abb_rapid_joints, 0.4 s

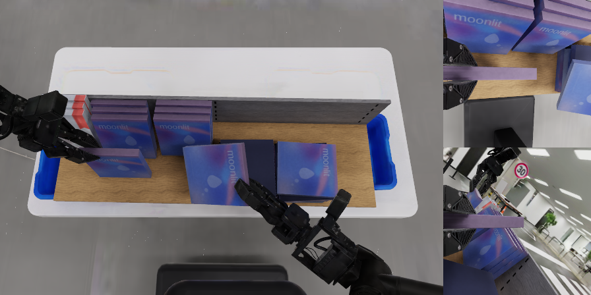R joints -18 -72 82 -136 -80 -34 0, 308 -40 275, 64 76 -8, 45 -45 -77, 18. L joints -76 82 -78 -106 31 19 -77, 381 314 265, -11 -50 -86, -99 0 12, 18. Camera 165 3 1002, 30 1 -95, 2 -100 0
T_ROB_R: MoveAbsJ [-17.7,-72.0,81.9,-136.0,-80.0,-33.8,-0.1], vmax, fine, tool0;
T_ROB_R: g_MoveTo 18.2;
T_ROB_L: MoveAbsJ [-75.6,82.0,-78.4,-105.8,30.9,19.3,-77.3], vmax, fine, tool0;
T_ROB_L: g_MoveTo 18.3;

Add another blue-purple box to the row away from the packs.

T_ROB_R: MoveAbsJ [-30.6,-74.1,76.2,-137.0,-83.0,-12.8,0.3], vmax, fine, tool0;
T_ROB_R: g_MoveTo 0.0;
T_ROB_L: g_MoveTo 0.0;
